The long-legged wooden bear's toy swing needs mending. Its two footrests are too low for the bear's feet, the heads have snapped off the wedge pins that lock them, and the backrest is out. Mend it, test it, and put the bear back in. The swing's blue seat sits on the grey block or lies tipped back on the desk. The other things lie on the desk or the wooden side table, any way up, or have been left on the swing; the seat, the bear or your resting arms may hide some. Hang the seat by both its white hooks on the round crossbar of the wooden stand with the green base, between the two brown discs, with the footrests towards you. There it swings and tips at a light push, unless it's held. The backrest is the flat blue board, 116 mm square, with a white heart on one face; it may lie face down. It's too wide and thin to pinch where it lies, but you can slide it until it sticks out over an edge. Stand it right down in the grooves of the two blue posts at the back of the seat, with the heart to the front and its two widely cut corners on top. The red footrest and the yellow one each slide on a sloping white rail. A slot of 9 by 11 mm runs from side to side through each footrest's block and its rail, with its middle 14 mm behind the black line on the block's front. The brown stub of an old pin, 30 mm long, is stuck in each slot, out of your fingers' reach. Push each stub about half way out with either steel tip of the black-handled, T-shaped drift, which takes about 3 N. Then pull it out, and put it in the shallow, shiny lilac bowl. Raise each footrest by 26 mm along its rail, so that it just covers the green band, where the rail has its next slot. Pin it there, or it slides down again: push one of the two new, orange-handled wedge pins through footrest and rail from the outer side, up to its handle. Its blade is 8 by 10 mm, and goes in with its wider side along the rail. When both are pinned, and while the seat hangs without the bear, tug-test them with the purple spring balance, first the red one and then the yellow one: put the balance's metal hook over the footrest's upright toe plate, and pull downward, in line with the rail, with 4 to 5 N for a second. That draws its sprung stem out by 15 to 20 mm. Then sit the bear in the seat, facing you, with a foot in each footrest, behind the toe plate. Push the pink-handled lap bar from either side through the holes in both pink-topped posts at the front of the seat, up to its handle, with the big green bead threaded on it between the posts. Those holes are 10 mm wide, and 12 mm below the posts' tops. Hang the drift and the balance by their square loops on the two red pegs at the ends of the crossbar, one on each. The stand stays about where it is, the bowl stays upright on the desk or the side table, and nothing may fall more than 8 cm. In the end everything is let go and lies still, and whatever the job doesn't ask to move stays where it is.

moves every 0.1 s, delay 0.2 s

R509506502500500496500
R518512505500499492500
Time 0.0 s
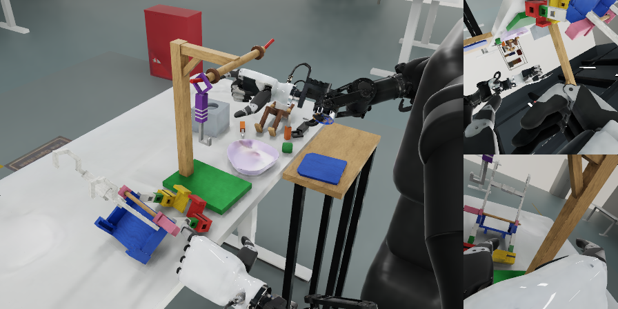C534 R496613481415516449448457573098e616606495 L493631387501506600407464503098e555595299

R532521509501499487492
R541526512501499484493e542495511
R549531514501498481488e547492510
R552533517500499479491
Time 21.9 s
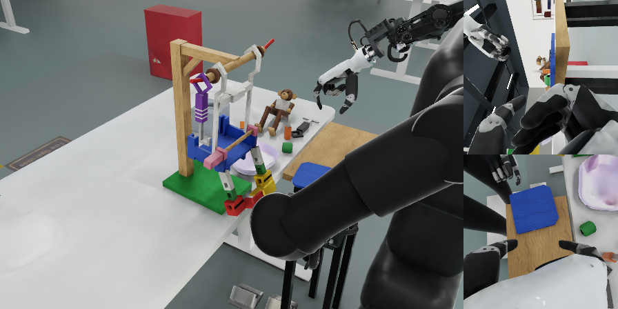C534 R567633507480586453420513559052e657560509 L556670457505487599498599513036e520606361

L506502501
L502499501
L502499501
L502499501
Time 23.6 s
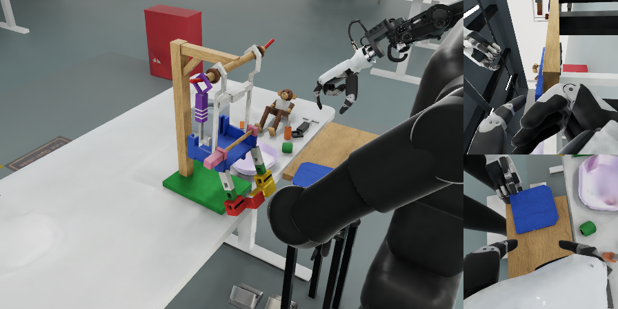C534 R567633507480586453420513559052e657560509 L560671467505487599500599513010e526609370

L500501499
hold
hold
hold
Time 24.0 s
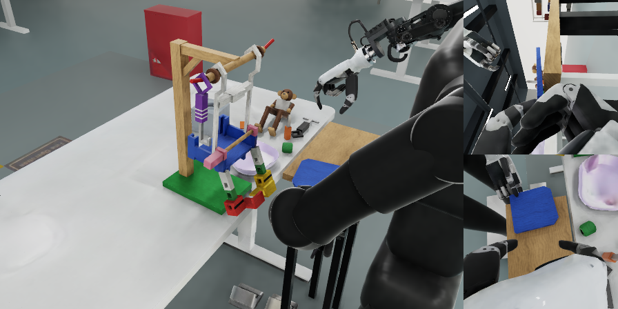C534 R567633507480586453420513559052e657560509 L560671467505488599500599512006e526609370

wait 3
R498497493502495503500 L500491500
R496494486504491505500 L500482500
R496492474505484508500 L498476498501503502499
R495490467506480510500 L496474496502506505499
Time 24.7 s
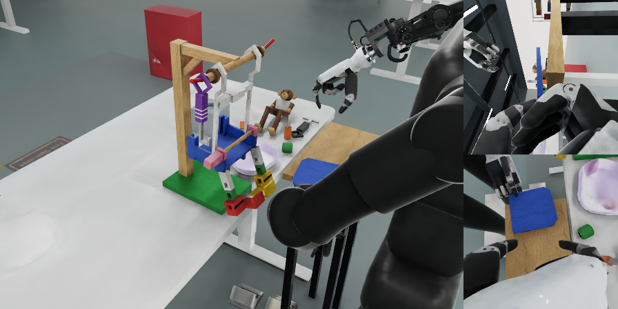C534 R565632505479586454416508554052e658559508 L560668467505488599500599512006e524608369

R494489460506477512500 L492478491503514512499
R493487457507475514500 L490484486504521517499
R493486454506475515493 L485485483505523519499e475470494
R493486452506475515493 L484483483505523518499e477469493
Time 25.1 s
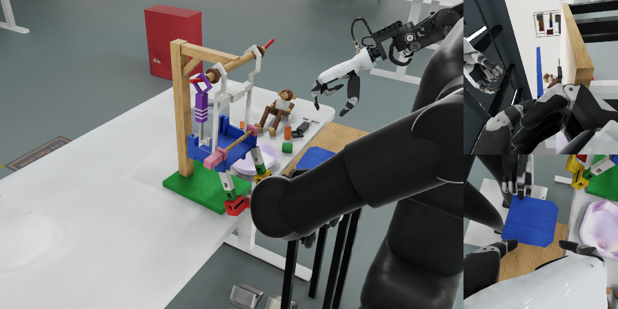C534 R562626490478587457404487523052e658559508 L559660463527486595489598517006e516600368

R492486451506475514494 L485484480504523517499
R491485451506475514500 L485483479504524518499
R489482450507474515500 L485481480504524518499
R489482450507474515500 L485481480504524518499
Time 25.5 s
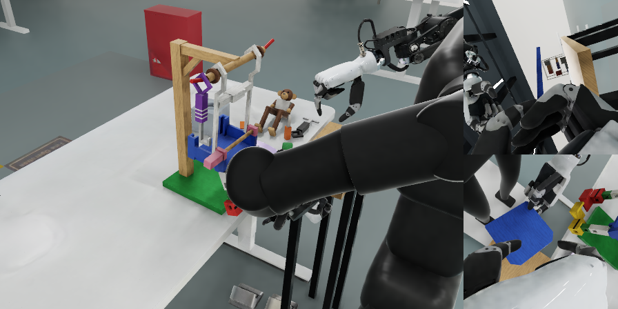C534 R559621472475587457407466486045e655564509 L555654455561491579473591531006e508587367

R488483450507474514494 L485481479504524518499
R487484450508474513494 L485481479504524517499
R487485450509473513494 L485481479504525517499
R486486451509473513500 L486481479504525517499e496471495
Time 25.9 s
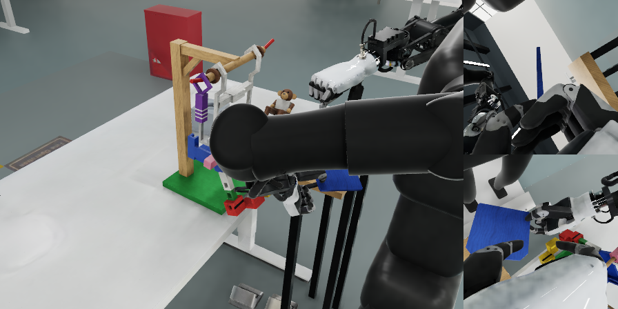C534 R554615452474587458428453449039e645572512 L551647445585506552466582546006e503572366

R486488452508473513500 L486480480504525516499e497473494
R486490453508473513500 L486480480504524515499
R487494460506477512500 L485480480505525516499
R488497466505480510500 L486480480505526515499
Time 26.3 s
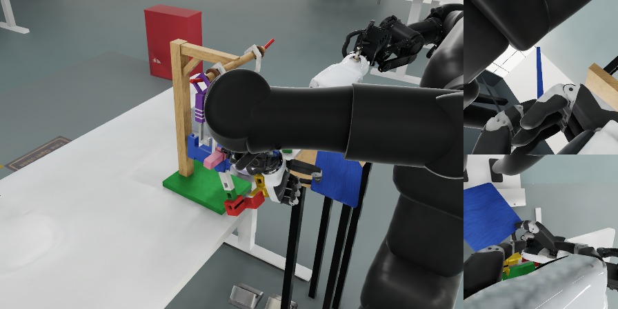C534 R548611434474587459462452421036e626579512 L546640436595526518469571563006e502560365

R492500475504485508500e465494494 L485480482504525515499
R494501481502489506500e473488496 L485480483504525515499
R496502492502494503500 L485478484504526515499
R499501498 L484478485504526514499
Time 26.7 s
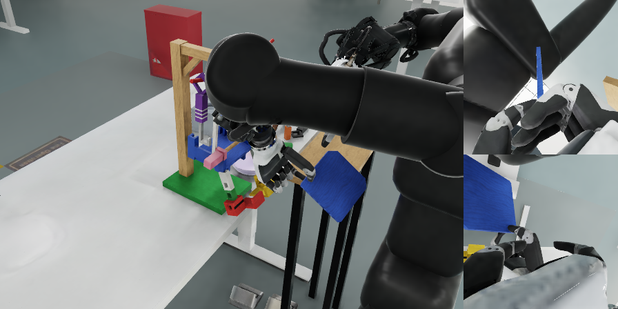C534 R544610423472586457487453413036e612580510 L540633427587546485481561577006e503550364

L483477486504526514499e503483493
Re498488503 L482477487504526514499
Re497486503 L483480489503523512499
L484481491502521510499
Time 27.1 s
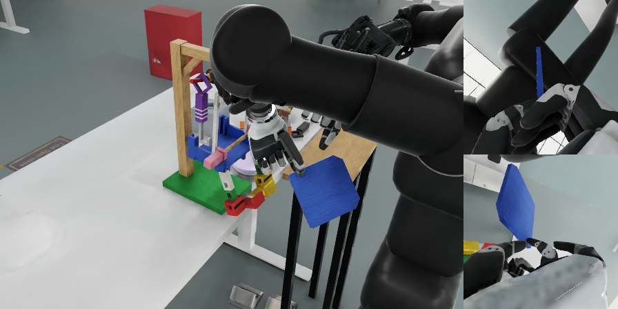C534 R544610422473586457489453412036e609578510 L533624420564564457501555583006e504542363

L488485495501516507499
L491489498500511504499e507484505
L495494499500506502499e506487505
Re498490502 L499496502
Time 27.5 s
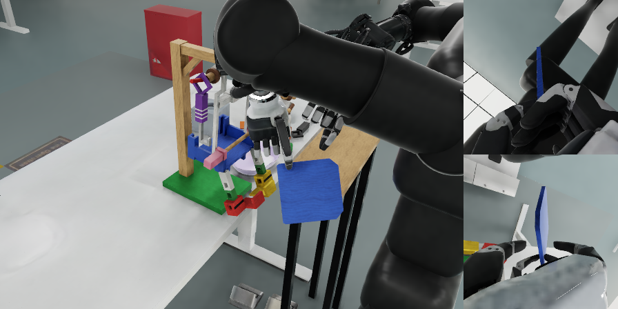C534 R544610423472586458489454412035e608575510 L528619417545570445515555582006e506538362

Re498491501 L501499502
hold
hold
hold
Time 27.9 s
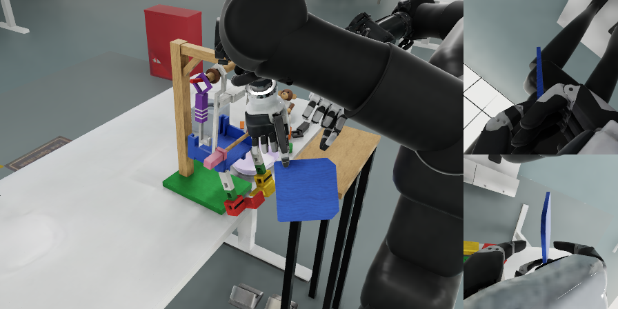C534 R544610423473586458489454412035e608574510 L527618417543571444516555582006e507535363

hold
hold
hold
hold
hold
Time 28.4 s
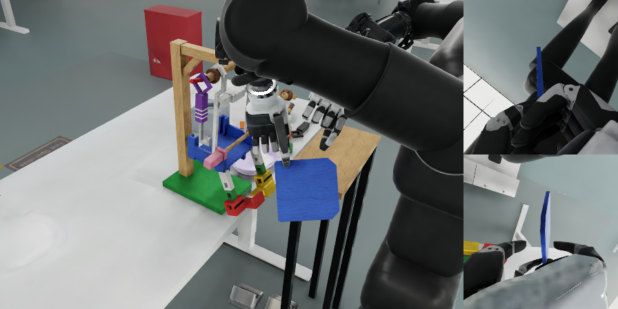C534 R544610423473586458489454412035e608574510 L527618417543571444516555582006e507535363

R497508496
R494515491
R495518489499500500500
R496516490
R498513492e492500496
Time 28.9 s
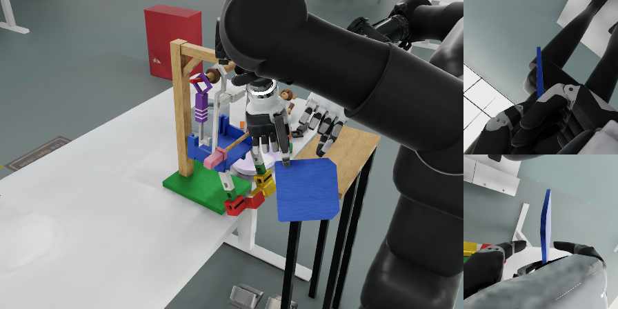C534 R542615420472586458489454412035e606575509 L527618417543571444516555582006e507535363

R499509494e492496498
R499504497500500500468
R499501499500500500468
R500500499500500500495
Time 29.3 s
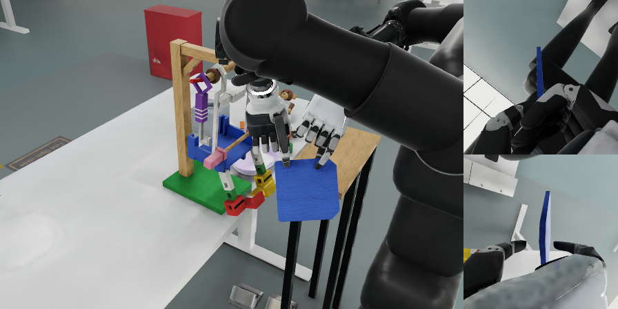C534 R541618418472586457489453413010e603576508 L527618418543571444516555582007e507535363

hold
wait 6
L500500500500500500535
L500500500500500500535
L500500500500500500521
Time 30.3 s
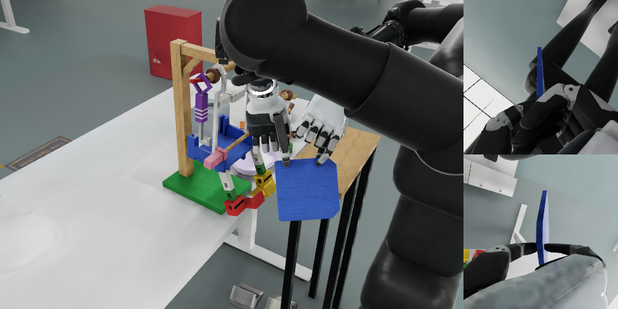C534 R541618418472586457489453413007e603576508 L527618417543571444516555582011e507535363

L500500500500500500506
hold
hold
hold
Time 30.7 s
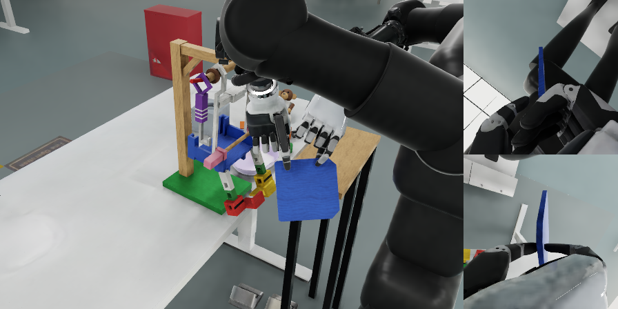C534 R541618418472586458489453412007e603576508 L527618417543571444516555582028e507535363

L495492506
L489484513
L489479512504494499500
L493478506506489497500e506483486
L494481494509482494500e504484465
Re497492501 L495482489513476492500
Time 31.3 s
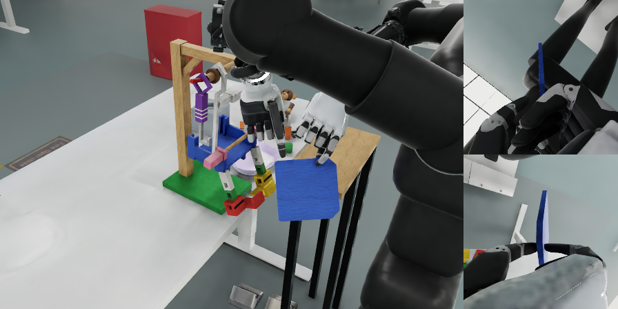C534 R541618418472586458489453412007e603576508 L525611420550571449512552584028e508533359

Re496491501 L494490481514472490500
L493495480514472489500
R502497511496504499499 L493500478514472488500
R505495520492507497499 L492503477513471487500
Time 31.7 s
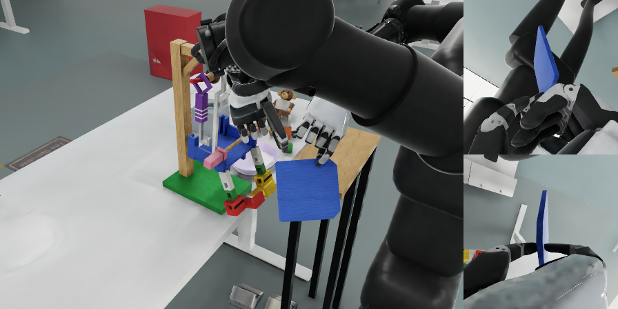C534 R542618418472586457489453412007e604575509 L524606416571569484486536592028e510532340

R507491536487513493499 L490507474513471487500
R507487546484517490499 L489509474513471487500
R504485556484520489499 L488510472513470487500
R503484559484521488499 L488511472513470487500
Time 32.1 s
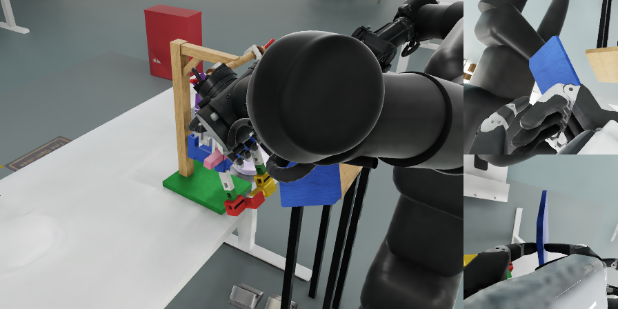C534 R544614430471580448471441425007e615574512 L520609407580554526456524587028e517539318

R500483562485521487499 L487512471512470487500
R497482562486520487499 L487513470512471487500
R494482562487521488499 L489513469511471488500
R493483562488521488499 L491514469510470488500
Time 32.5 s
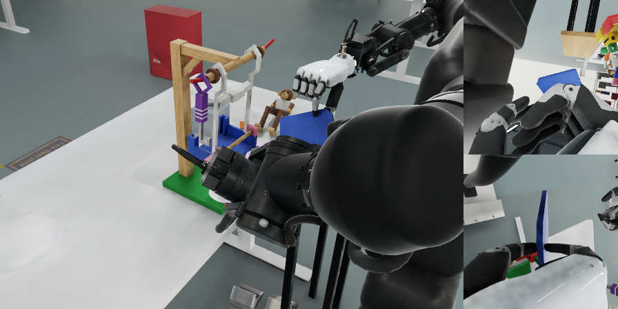C534 R544607453470572438441435452007e632568515 L515613397569532565428519567028e528544304

R493484562489520487499 L494513473509473488500
R491483562489519487499 L497513476508476488500
R488482562488520487499 L501510483505482491500
R486483562487520487499 L503508488503488494500
